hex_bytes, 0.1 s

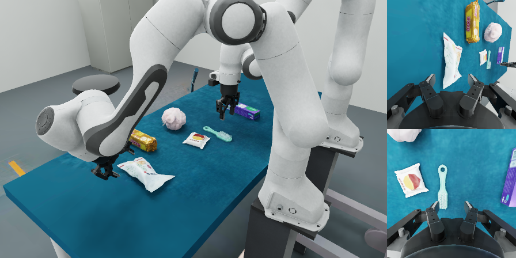R 149 610 1124, 0 100 -1, 69 0 72, 60. L -228 583 741, 35 78 51, 54 -62 57, 76. Camera 712, 0 52 85, 100 0 0

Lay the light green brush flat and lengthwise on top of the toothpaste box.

7F57D98088008008004B48008008008008008001B6
